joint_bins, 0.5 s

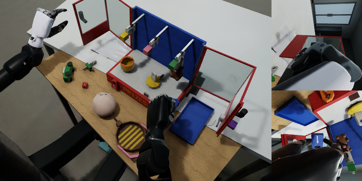R joints -32 -41 37 -17 -97 -6 16, 510 -174 146, 79 -13 -59, 34 91 25, 29, tips -22 105 164, -24 154 181, -27 98 112, -47 103 114, -63 103 107. L joints -18 35 0 15 63 0 49, 519 383 198, 91 -38 -17, 16 -6 99, 47, tips 48 103 159, 50 172 163, 42 111 102, 62 113 95, 78 117 89. Camera 156 -340 821, 40 37 -84, 68 -74 0

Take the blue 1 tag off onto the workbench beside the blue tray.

135 124 113 118 184 135 176 0 128 128 128 128 128 128 128 128 128 128 128 128 128 128 128 128 128 128 128 128 128 128 187 128 128 128 128 128 128 128 128 128 128 128 128 128 128 128
